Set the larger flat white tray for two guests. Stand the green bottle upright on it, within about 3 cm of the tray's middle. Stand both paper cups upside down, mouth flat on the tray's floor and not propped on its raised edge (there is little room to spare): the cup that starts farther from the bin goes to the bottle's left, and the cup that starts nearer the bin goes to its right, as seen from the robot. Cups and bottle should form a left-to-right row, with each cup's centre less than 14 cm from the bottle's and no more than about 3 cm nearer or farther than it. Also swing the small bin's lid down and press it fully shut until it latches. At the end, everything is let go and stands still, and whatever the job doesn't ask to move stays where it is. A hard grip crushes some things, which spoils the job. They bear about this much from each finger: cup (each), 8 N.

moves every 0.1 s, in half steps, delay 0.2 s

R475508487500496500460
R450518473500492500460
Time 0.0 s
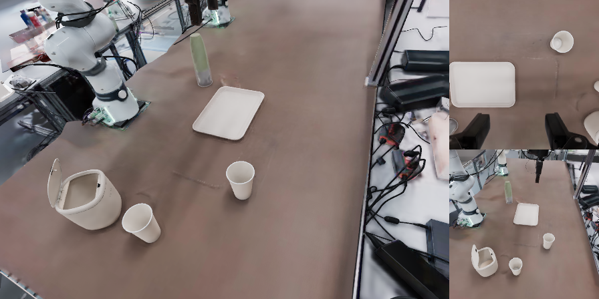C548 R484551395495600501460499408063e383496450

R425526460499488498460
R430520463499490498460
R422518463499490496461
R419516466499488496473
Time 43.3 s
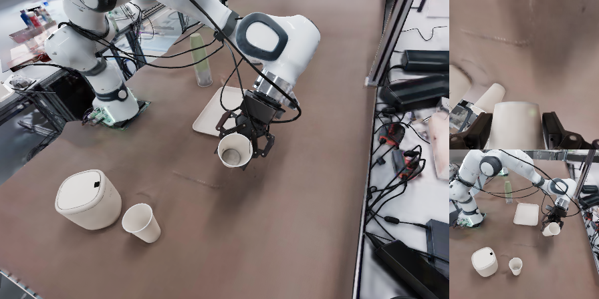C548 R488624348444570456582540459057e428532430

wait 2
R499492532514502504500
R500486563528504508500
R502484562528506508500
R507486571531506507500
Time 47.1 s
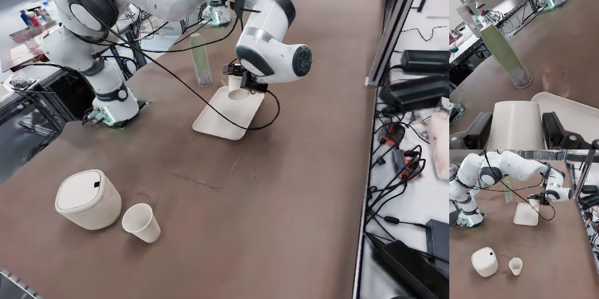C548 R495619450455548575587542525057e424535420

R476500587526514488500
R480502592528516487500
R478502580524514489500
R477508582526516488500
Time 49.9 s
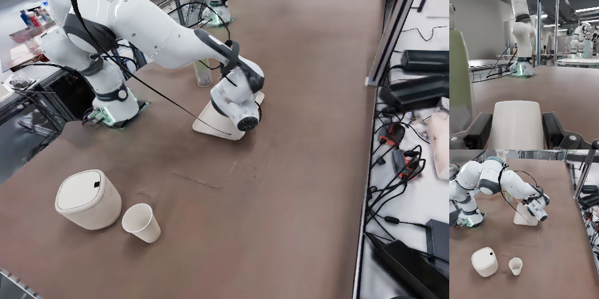C548 R494635484491505599600499509057e421542410

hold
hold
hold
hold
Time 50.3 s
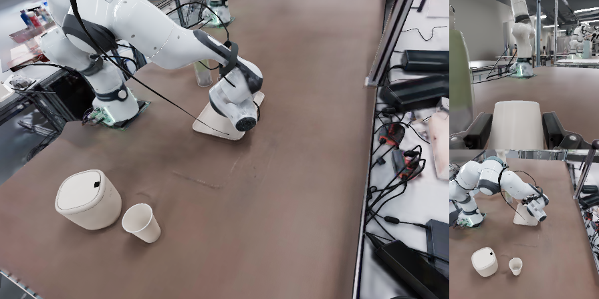C548 R494635484491505599600500509057e421542409

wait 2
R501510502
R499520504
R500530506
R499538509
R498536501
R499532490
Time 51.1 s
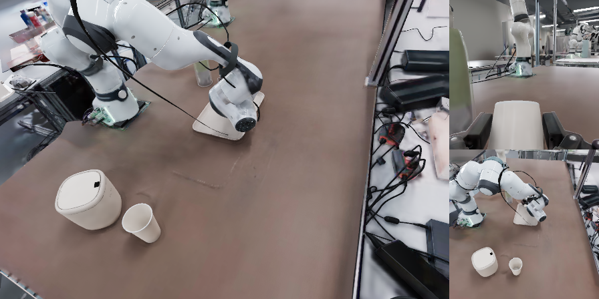C548 R494637484492505600600500508057e421543409

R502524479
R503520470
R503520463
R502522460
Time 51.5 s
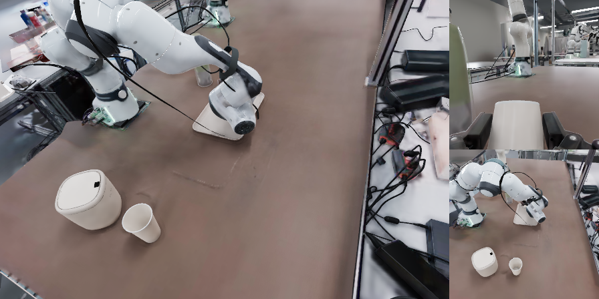C548 R494639484493504600600501507057e421545408

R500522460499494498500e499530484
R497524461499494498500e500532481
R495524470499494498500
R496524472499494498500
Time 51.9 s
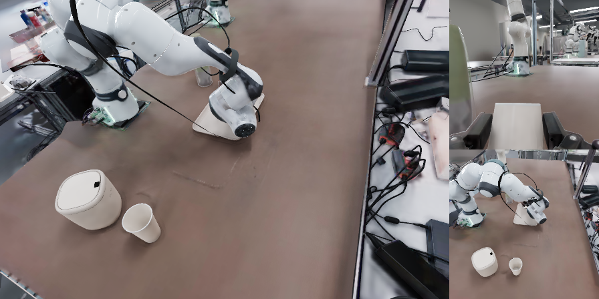C548 R495639480494505600600501506057e421545408

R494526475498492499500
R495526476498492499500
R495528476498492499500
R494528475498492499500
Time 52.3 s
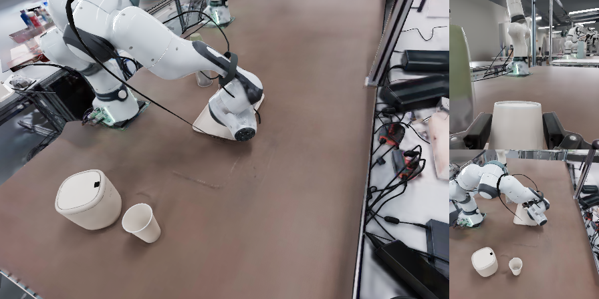C548 R495639477494504600600500506057e420547406

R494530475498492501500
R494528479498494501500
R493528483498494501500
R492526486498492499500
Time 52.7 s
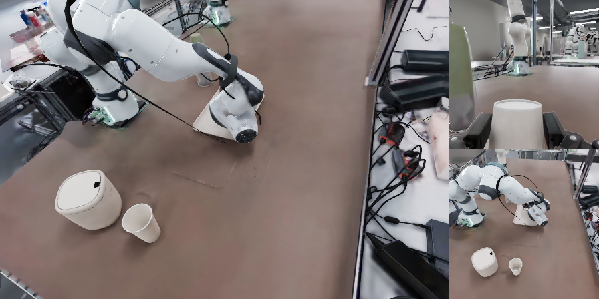C548 R496640475494504600600500506057e420548405

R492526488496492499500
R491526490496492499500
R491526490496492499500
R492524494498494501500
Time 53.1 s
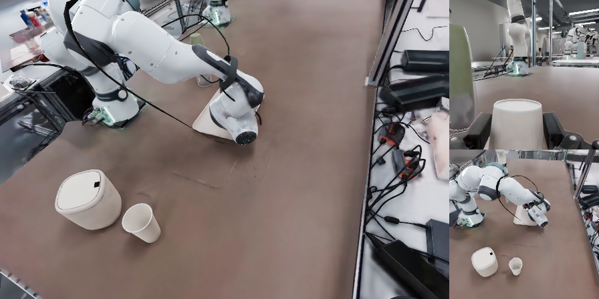C548 R496640474494504600600500506057e420549405

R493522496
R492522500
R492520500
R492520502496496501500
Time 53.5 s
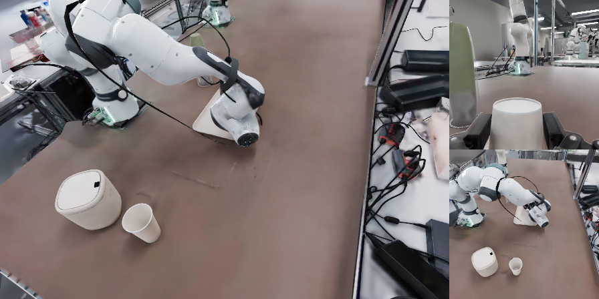C548 R496640473493503600600499507057e420550405

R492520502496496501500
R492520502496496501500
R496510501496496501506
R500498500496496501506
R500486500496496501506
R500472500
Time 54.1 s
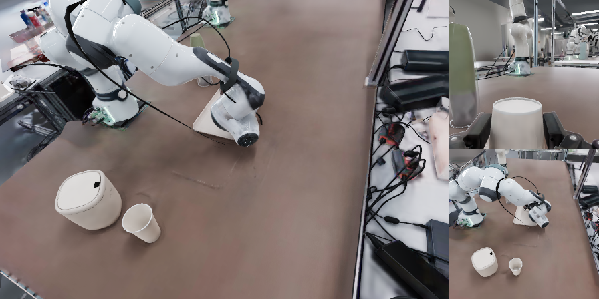C548 R496641473492503600600500508062e420550405

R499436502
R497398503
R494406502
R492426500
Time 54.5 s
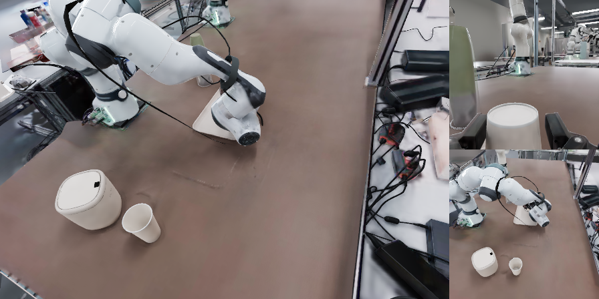C548 R496638473492504600600500508063e420549405

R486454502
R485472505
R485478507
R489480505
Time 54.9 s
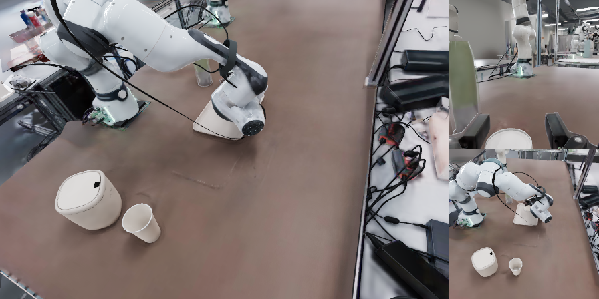C548 R497630472490506599599499511063e418543406

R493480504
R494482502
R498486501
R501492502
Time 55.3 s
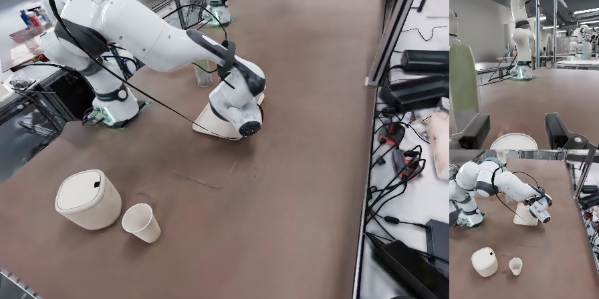C548 R496629473491504599600501509063e418542406

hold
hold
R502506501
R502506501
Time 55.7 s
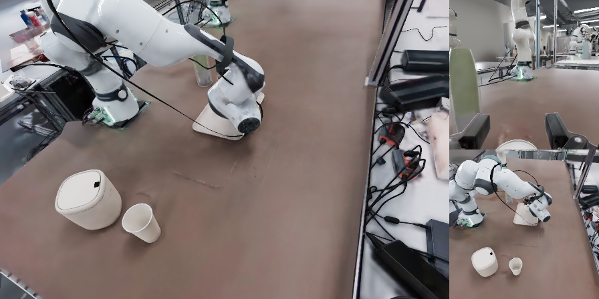C548 R495627473491505599600500509063e417539407

R502506499
R504506499
R504506499
R495484485486496502500
R489462470471490507500
R474464443457486511500
R457472421446482514500
R458482431456484513500
R450496425456484513500
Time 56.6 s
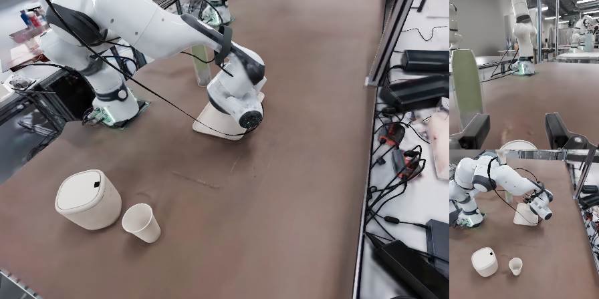C548 R495624470488514598599503512063e415535409

R445510423457484515500
R449516436463486516500
R451516429459488515500
R449516422455486516500
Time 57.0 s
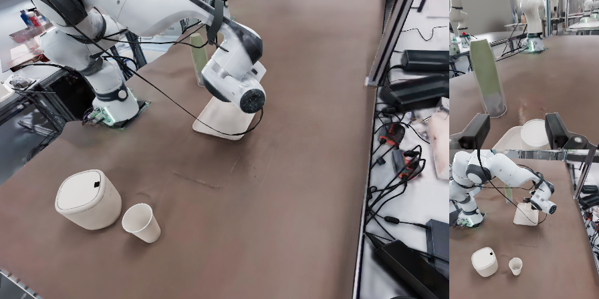C548 R490623459482532593598510516063e412527413

R454512432458488513500
R454510426456488513500
R453510420452488513500
R458510429458490513500
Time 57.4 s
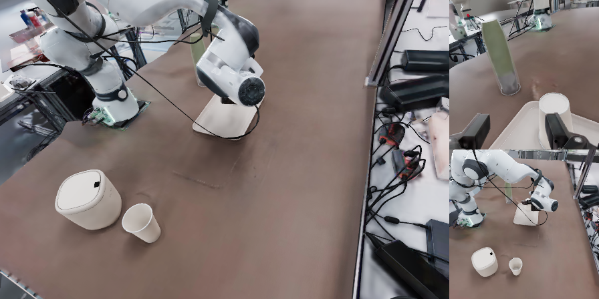C548 R484625449476545586597517518063e409522416

R456510424455490512500
R453512416451492511500
R459512427455492510500
R457512421452494508500
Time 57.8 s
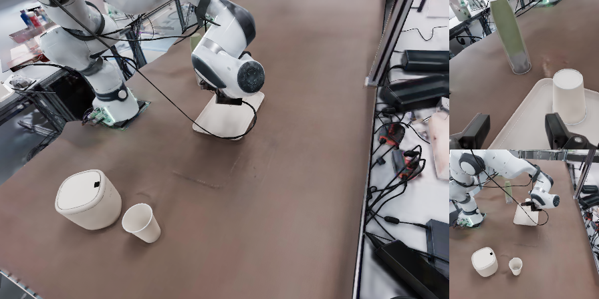C548 R479626439470558576595524519063e408518419

R455512415449494509500
R460510424454494508500
R459508421452494508500
R457508413450494507500
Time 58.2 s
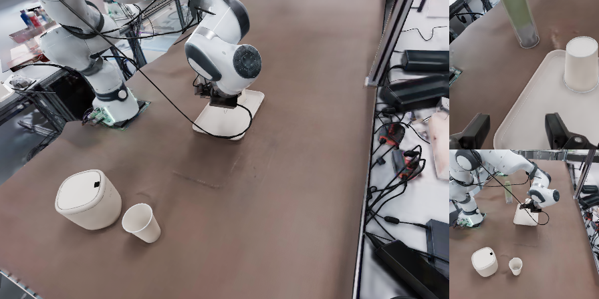C548 R474629429466570563594531516063e405514423

R464506423454494506500
R461504420451496504500
R459504412449496505500
R461502422455496503500
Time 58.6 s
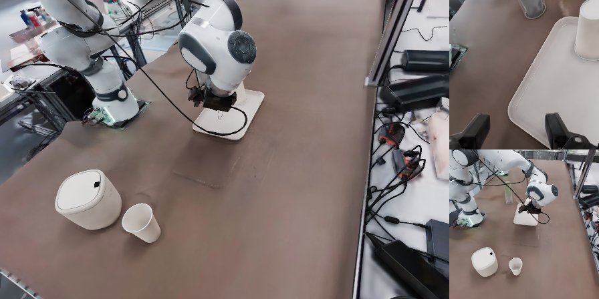C548 R468631417463580547593536512063e402510427

R460500418453496504500
R459500412451496503500
R466498423454496501500
R463496419453496502500
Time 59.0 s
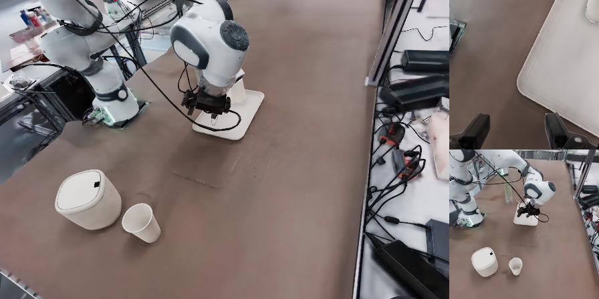C548 R463633408461586532592539507063e400507430

R460496412450496501500
R468494422456496499500
R465494419453496498500
R463492413451496496500
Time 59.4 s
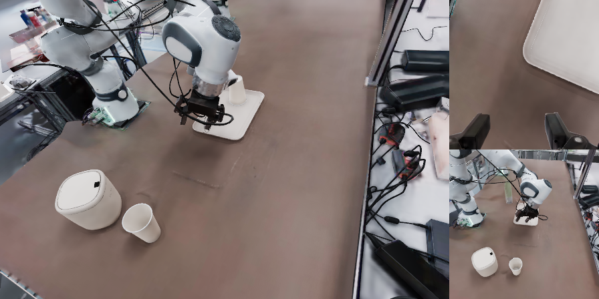C548 R458635397460590515591540501063e397505433

R468490424455496497500
R467490420455496497500
R465490414453496496500
R473488425456496494500
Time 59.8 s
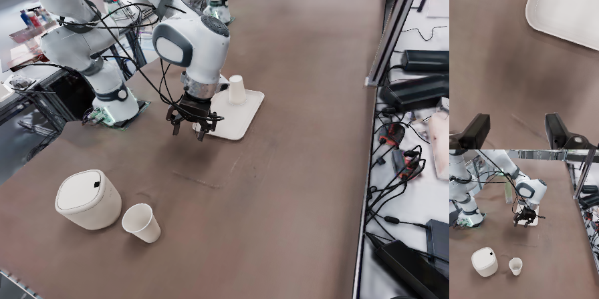C548 R452637387461592497592539495063e394503436

R472490421456496493500
R470488417453496491500
R476486428458496492500
R475486424458496492500
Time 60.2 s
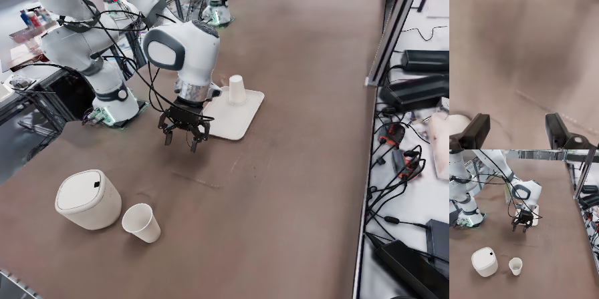C548 R447639376462590479592536489063e392501437

R473486418453494491500
R480484427459494489500
R477488425459494488500
R475488420456494486500
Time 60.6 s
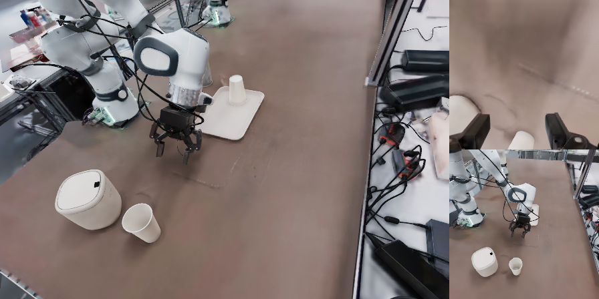C548 R441640365464585461593532484063e390501437

R483484430461494489500
R482492428460494487500
R482500420457492484500
R490502432464492486500
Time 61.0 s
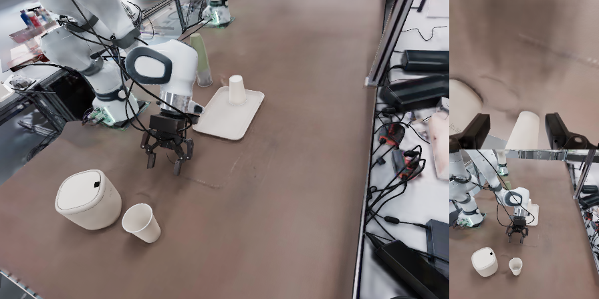C548 R436641355468577445595525480063e389501436

R488520433464492486500
R490532428459490483500
R499552434457490482500
R500566446462492484500
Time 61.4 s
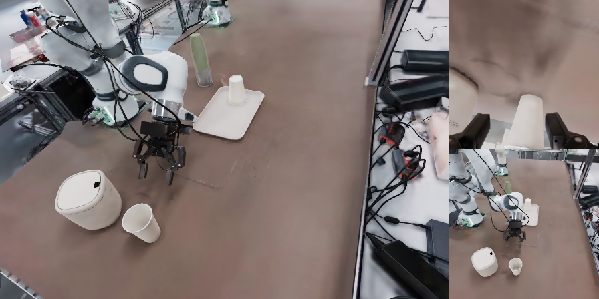C548 R431642346475567430597515480063e390502433

R510566457467494487500
R520554463472492490500
R530532455479492492500
R535514452483492493500
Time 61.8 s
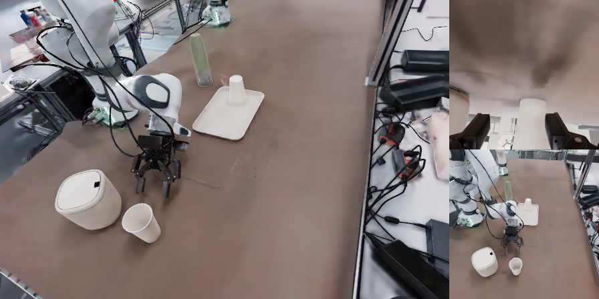C548 R426652341480556420598506480063e396508426

R536502447486494494500
R530496449488494493500
R527496450489494493500
R523498453490494495500
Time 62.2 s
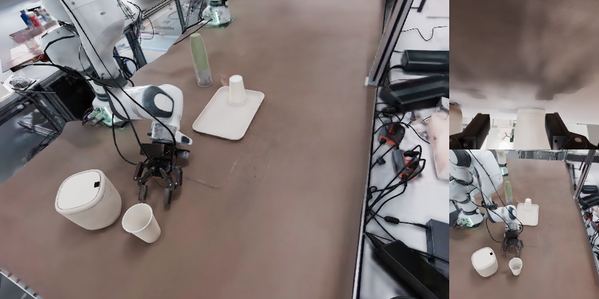C548 R427657338481553417598504481063e400512422

R521500454490494495500e520518490
R522502456490494495500
R524500461492494494500
R528498468492494494500
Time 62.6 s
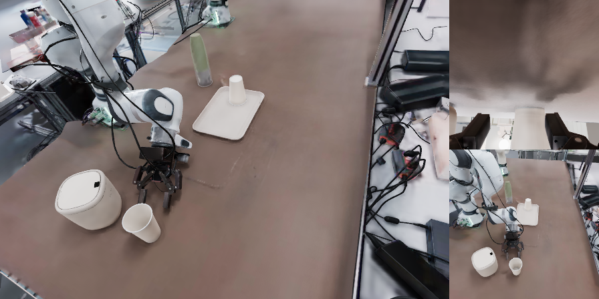C548 R426658335482551416598503481063e401513420

R532496474492494494500
R533494477492492494500
R531492478492492494500
R531492478493492496500
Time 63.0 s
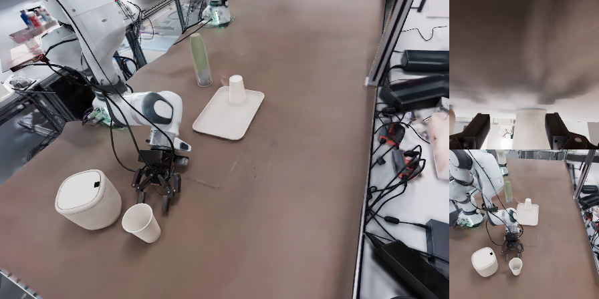C548 R426658333481551416598503480063e402514419

R525494480494496495500
R517496487
R508500493
hold
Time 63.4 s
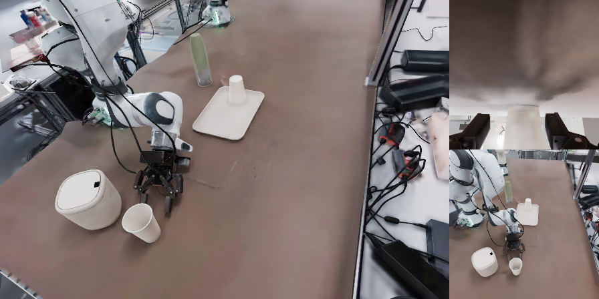C548 R429657331485549414598501483063e403515419

hold
hold
hold
hold
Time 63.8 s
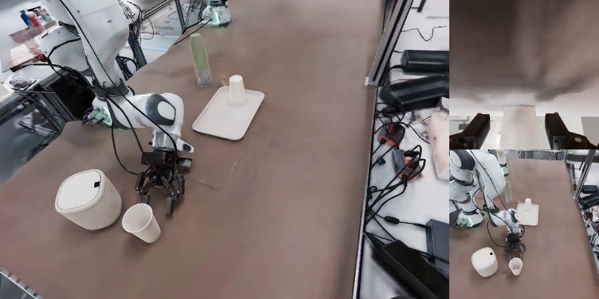C548 R430658330485548414599500483063e404516419

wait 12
R496500480
R492502459
R490504440
R492508433
R495514443
R499520450
R504524457
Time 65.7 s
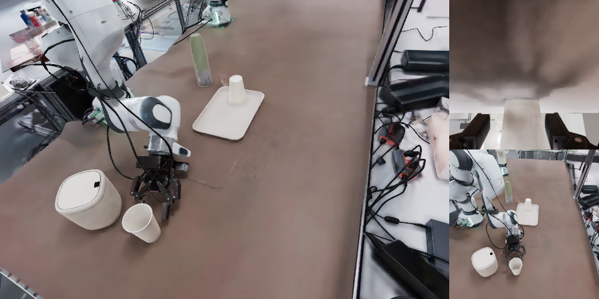C548 R428656324485548413598499482063e402516418

R507524460503496503500
R507522467504496505500
R505520469504496505500
R503520470504496505500
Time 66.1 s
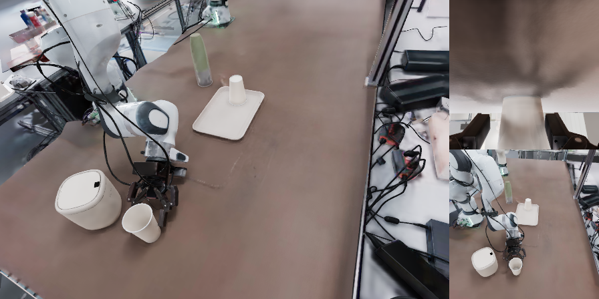C548 R427656320485548413598498482063e402517416

R505518469
R503518468
R503518468
R504518474
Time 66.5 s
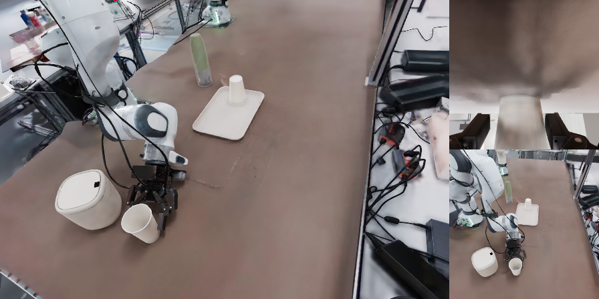C548 R426657317485548413598499482063e402518415

R506520479
R507520483
R507518488
R507518488
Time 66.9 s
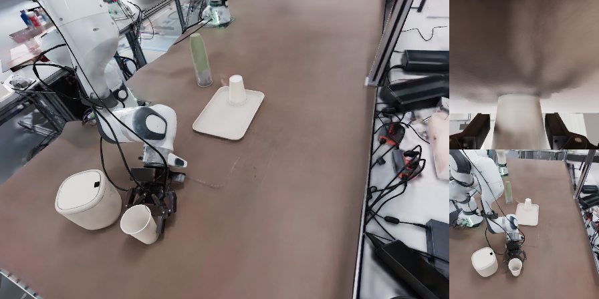C548 R426657315485548414598499482063e402518414

R507516488
R507514488
R503512491
R502508493
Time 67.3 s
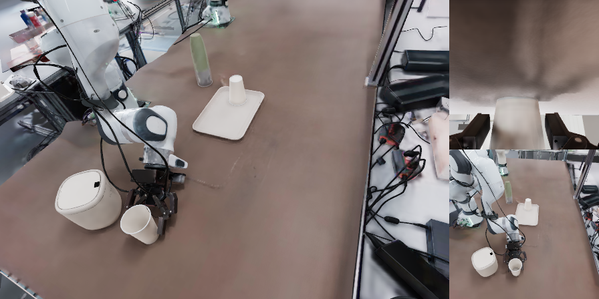C548 R427658315485548414599500483063e402519413

hold
hold
R501496502
R499494502
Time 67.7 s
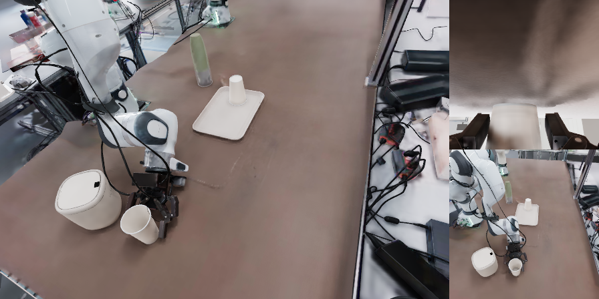C548 R427660313485549414599501484063e403521412

R499494502
R499494502
R499494502
R499494502
R499494502
R499494502
R499494502
R499494502
R499496502
R499496504
R497498505
R497500505
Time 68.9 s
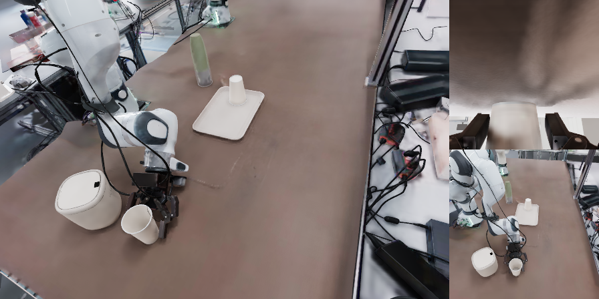C548 R427659313486549414599501484063e403521412

R497500505
hold
hold
hold
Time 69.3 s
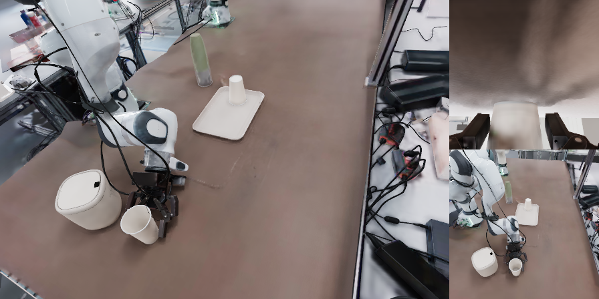C548 R427659313485549414599501484063e403520412

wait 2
R501496496
R500494492
R500496492
R500502494
R500504494
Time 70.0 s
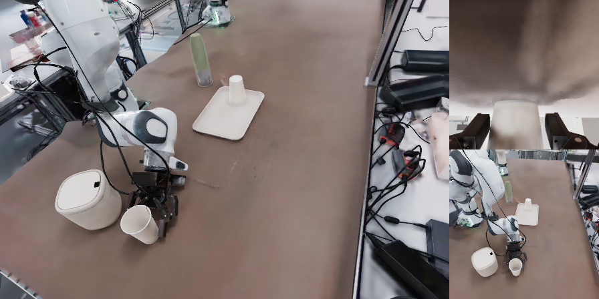C548 R427659313485549414599501484063e402520412

R501506496
R501506496
R501506496
R501506496
R501506496
R501506496
R501506496
R501506496
R501506496
R501506496
R501506496
R501506496
R501506498
R501504498
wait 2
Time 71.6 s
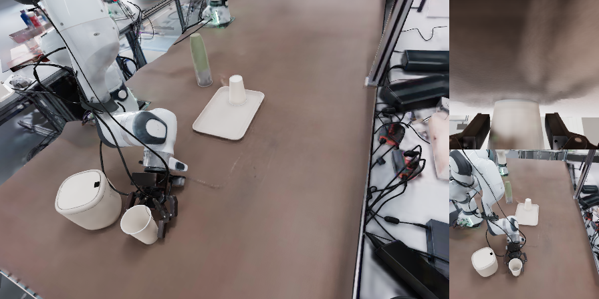C548 R426659313485549414599501484063e402520412

hold
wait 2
R500498500499500498494
R500498500499500498494
R500498500499502498494
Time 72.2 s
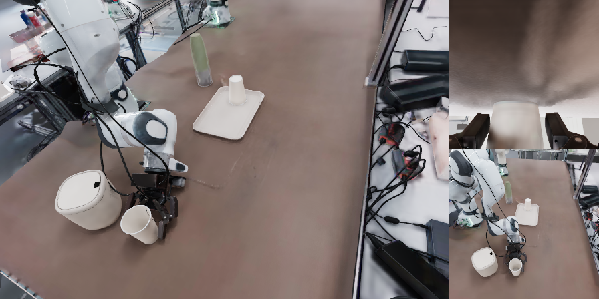C548 R427659313485549414599501484063e403521412

hold
hold
hold
hold
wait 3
